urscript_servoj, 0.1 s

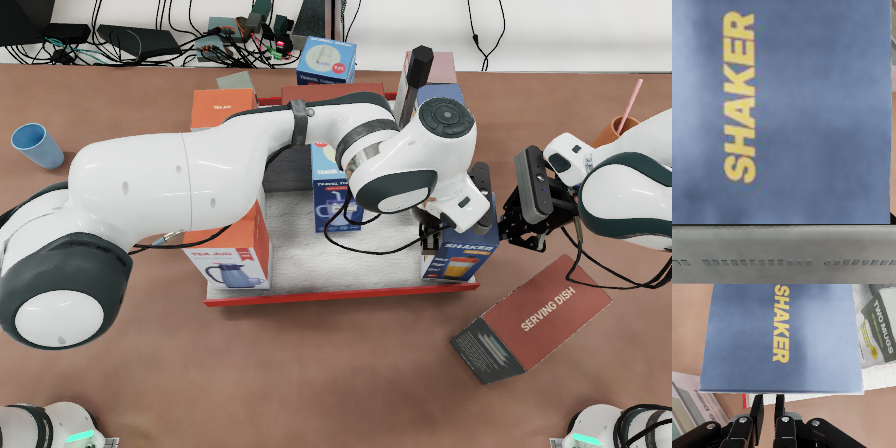R joints 28 -22 -5 -157 33 141 -89, 357 -304 220, 1 41 -91, 100 -4 0, 14. L joints -43 55 -33 -62 26 116 22, 372 -180 174, -1 -14 -99, -100 7 0, 55. Camera 23 10 926, 44 -1 -90, 0 -100 2
servoj([0.4817, -0.3847, -0.0816, -2.7422, 0.5814, 2.4677, -1.5488]) # right
rq_move(214) # right
servoj([-0.7418, 0.9540, -0.5823, -1.0839, 0.4595, 2.0241, 0.3860]) # left
rq_move(97) # left

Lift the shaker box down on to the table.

servoj([0.4836, -0.3560, -0.0795, -2.7283, 0.5847, 2.4901, -1.5477]) # right
rq_move(215) # right
